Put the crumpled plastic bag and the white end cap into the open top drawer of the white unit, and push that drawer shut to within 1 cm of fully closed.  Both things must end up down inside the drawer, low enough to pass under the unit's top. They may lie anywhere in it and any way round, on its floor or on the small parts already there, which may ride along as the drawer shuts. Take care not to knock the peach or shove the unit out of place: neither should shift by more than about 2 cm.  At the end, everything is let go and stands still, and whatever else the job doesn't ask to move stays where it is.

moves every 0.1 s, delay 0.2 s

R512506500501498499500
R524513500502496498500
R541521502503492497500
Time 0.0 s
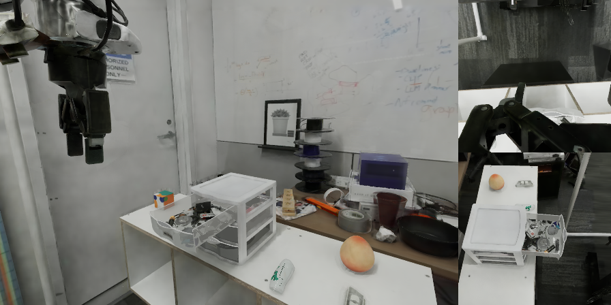C511 R438518339494600495424499565088e369426252

R554528501504490495500
R566534502503491496500
R573537503502493497500
R578539504500495499495
R582538506499497499495
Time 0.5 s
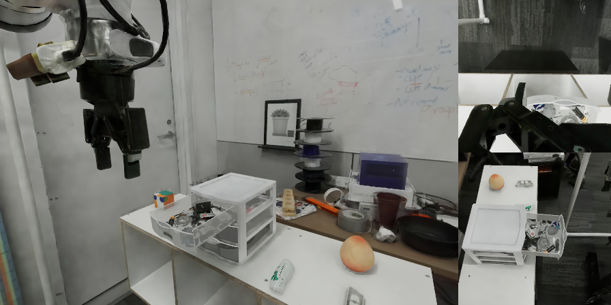C511 R453526341498600499419499559088e375424258

R585538508499497499492
R586539509
R585539510499498500492
R585539511
R585539512500499500492
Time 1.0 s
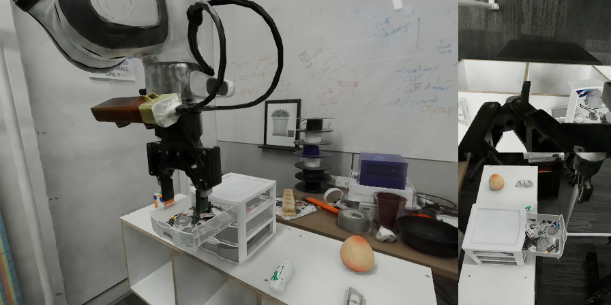C511 R479540342500600500417500556077e394423276

R586540512
R585540512500498500492
R585541512
R586541512500498499492
R586542512
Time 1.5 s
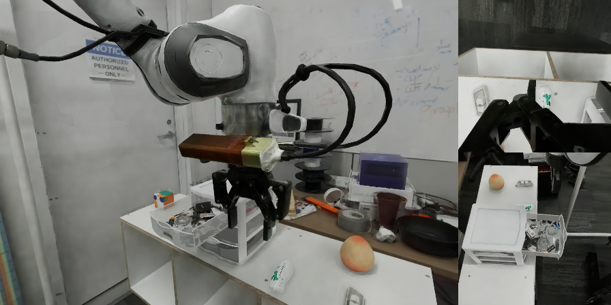C511 R507553344499600499417500556066e415431295

R585543512501498500494
R583544512
R578544512
R574544512
R559539512
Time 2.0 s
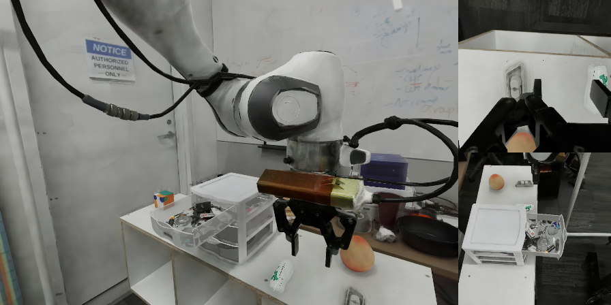C511 R535569346501600499417502555057e435449307

R547534512
R530522511
R518510509
R510501508
R505496506
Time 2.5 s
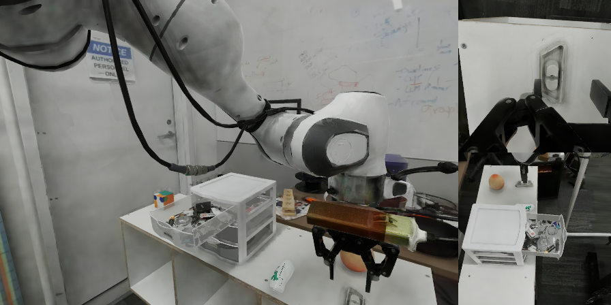C511 R553582348501600498417502555057e449468310

R502495504
R501497503
hold
hold
hold
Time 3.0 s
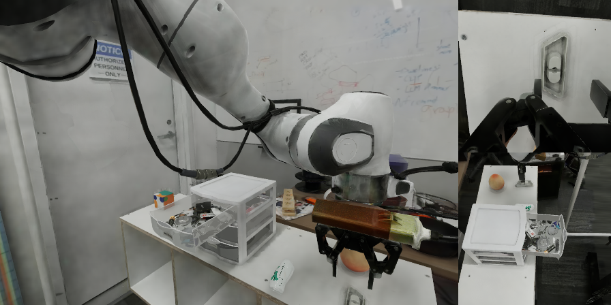C511 R554582350500600499416501555057e450471310

hold
hold
hold
hold
hold
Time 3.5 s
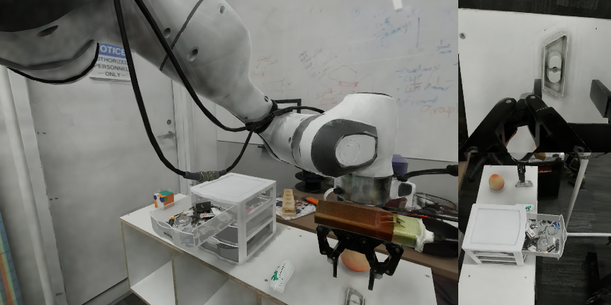C511 R555582350499600500416499554057e451472310

R501507496
R502516493
R502525492
R503532493
R505531497
R507529500501500497500
R508519502501500496500
R508510503501500496500
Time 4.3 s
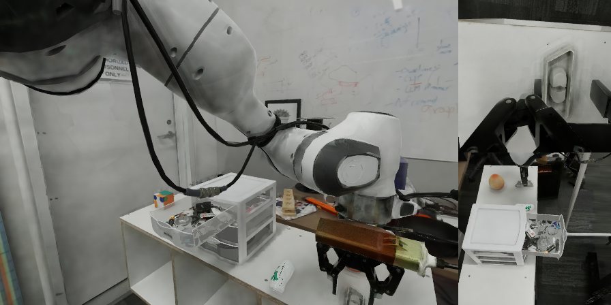C511 R553591347497600499416498554057e452476310

R507503503501500496500
R507500503501500497500
R506500502501500497500
R506500502501500497500
R504501501501500498460
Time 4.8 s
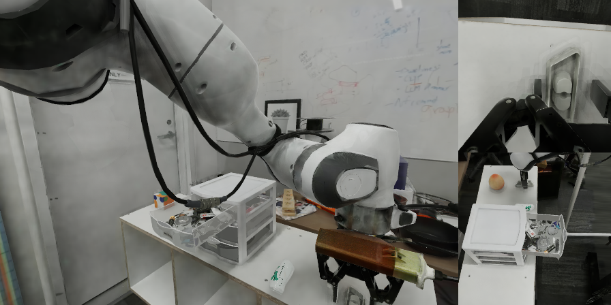C511 R554594347498600499416499554057e453478310

R502502500501500499460
R500502500500500499460
R500502499500500500460
R499501499500500500465
R498501499500500500465
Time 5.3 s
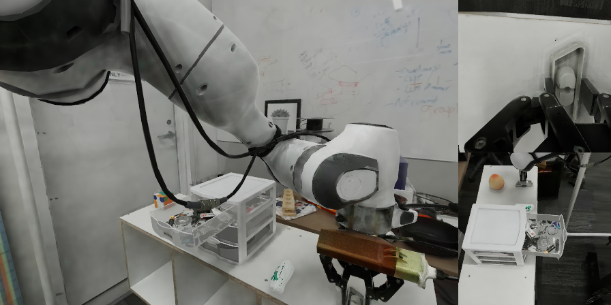C511 R556594348500600500416500554034e453479310

R498501499500500500465
hold
R498501499
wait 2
R498501499
R498501499
R498501499
R498501499
R498501499
R498501499
R498501499
R498501499
R494488500
R490476502
R477457506
R465439511
R451429515
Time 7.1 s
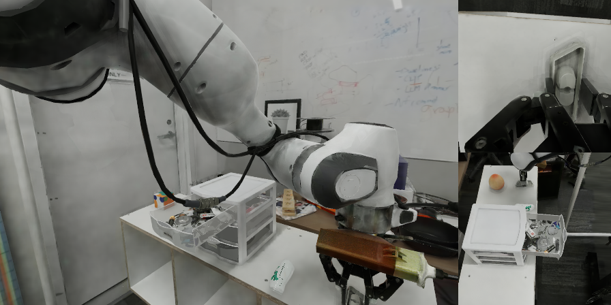C511 R555593348500600500416500554034e452476310

R440425516499502501490
R432428513498503501490
R429432509496504501490
R427437507496504501490
R426440506496505501490
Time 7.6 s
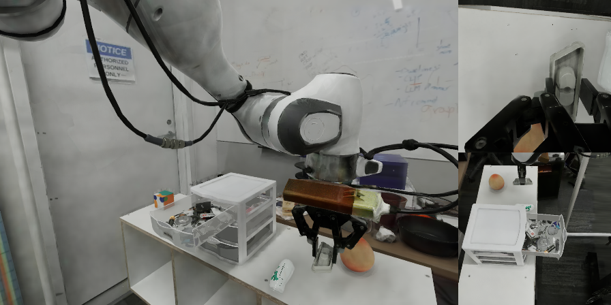C511 R541571358500600503415499553034e441457310

R425443506496505501490
R425445506496505501490
R423449507496505501490
R421453508496506501490
R419463510496506501490
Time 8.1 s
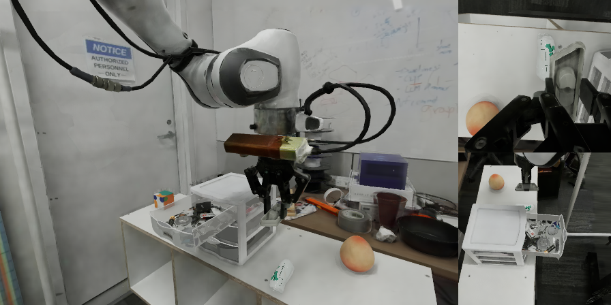C511 R517552366501600503416499555034e424439306

R418471512496507501490
R418484514496507501490
R419493515496507500490
R426503516497507500490
R433510517498507499490
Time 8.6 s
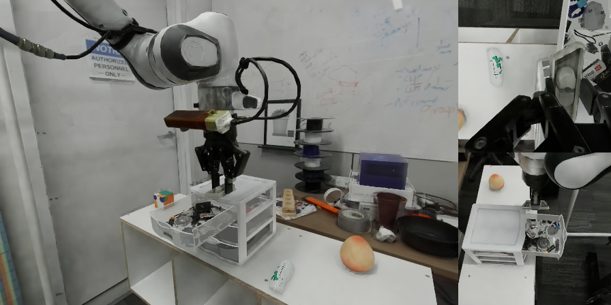C511 R488543376499600502419498559034e409430299

R450511513498506498490
R463511509498505497490
R481504503498505497490
R494498498499504497490
R502493496499504497490
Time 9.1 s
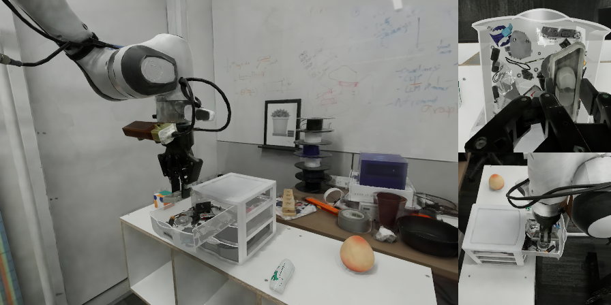C511 R464549384498600501421498562034e403428298

R504491495499503498490
R504491495499503498490
R504491495499503498490
R503492495499502498490
R502495496
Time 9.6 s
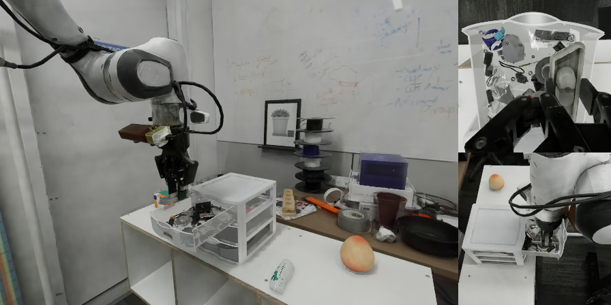C511 R463549384499600501422498563034e402427298

R500497497
R498500498
R498501499
R498501499
hold
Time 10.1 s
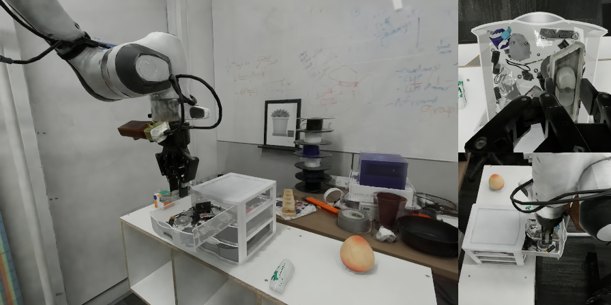C511 R464548383501600501423500564034e401427297

hold
hold
hold
hold
hold
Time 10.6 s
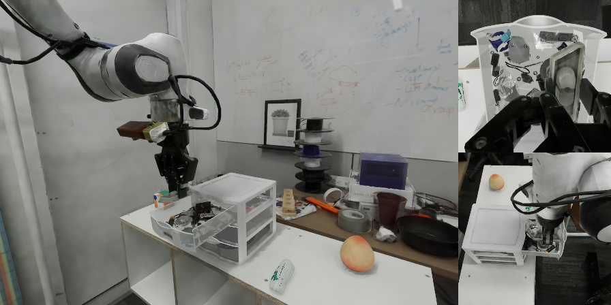C511 R463548383500600500423500564034e401427297

R502507502
R504514503
R504525503
R504535504500501500490
R505539505
R505539506
R504529506
R504518506
